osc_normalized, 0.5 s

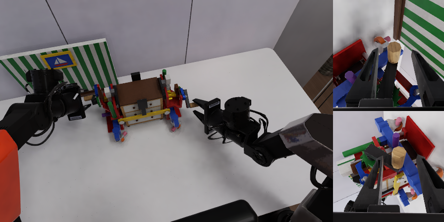R 394 -161 83, 85 34 -40, -43 1 -90, 41. L 516 172 86, 61 -36 -71, 76 0 65, 40. Camera 58 25 663, 51 -13 -85, -26 -97 0

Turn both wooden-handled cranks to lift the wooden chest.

[0.030, 0.011, -0.017, 0.000, 0.000, 0.000, 0.21, 0.027, -0.011, -0.025, 0.000, 0.000, 0.000, 0.21]
